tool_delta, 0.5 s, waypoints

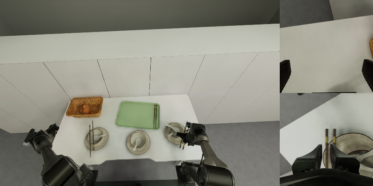R 290 860 282, 0 100 -2, -90 1 44, 14. L -588 777 292, -39 87 32, 21 -25 94, 99. Camera 987, -2 76 65, 100 3 0

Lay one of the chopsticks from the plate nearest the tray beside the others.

R499501562500499500499 L500500500500500500500
